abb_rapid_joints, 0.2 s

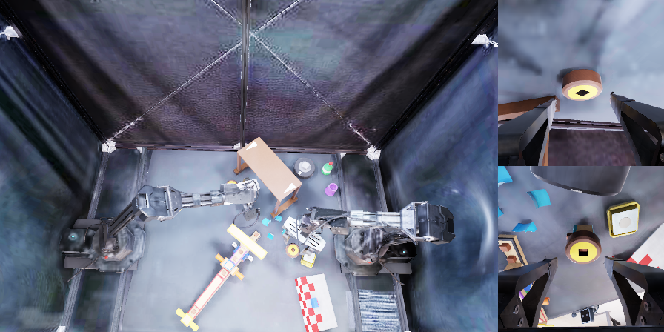R joints -10 -15 45 18 54 107, -12 -198 94, -22 16 -96, -59 -80 0, 57. L joints 16 38 -16 29 77 67, 231 30 46, 44 24 -87, -47 88 0, 57. Camera -228 6 1245, 42 -3 -91, 1 -100 3
T_ROB_R: MoveAbsJ [-10.0,-15.4,44.6,17.9,54.5,107.4], vmax, fine, tool0;
T_ROB_R: g_MoveTo 57.2;
T_ROB_L: MoveAbsJ [15.7,38.0,-16.0,29.4,77.0,67.4], vmax, fine, tool0;
T_ROB_L: g_MoveTo 57.2;

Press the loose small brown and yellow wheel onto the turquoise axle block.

T_ROB_R: MoveAbsJ [-8.7,-12.3,46.9,18.9,49.6,106.4], vmax, fine, tool0;
T_ROB_R: g_MoveTo 57.6;
T_ROB_L: MoveAbsJ [17.0,38.7,-13.5,30.2,73.6,67.1], vmax, fine, tool0;
T_ROB_L: g_MoveTo 57.5;
